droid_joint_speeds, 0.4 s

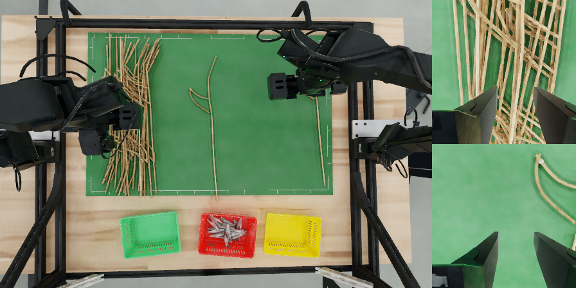R joints -35 95 60 -57 0 51, 154 -238 76, -1 -1 -100, 8 -100 1, 29. L joints 21 78 48 -54 1 109, 79 244 96, 2 -10 -100, -2 99 -10, 29. Camera 0 0 703, 2 -3 -100, -1 -100 3

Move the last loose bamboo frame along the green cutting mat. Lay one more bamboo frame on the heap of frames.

[-0.19, -0.52, -0.69, 0.14, 0.02, -0.17, 0.62, 0.00, 0.00, 0.00, 0.00, 0.00, 0.00, 0.63]
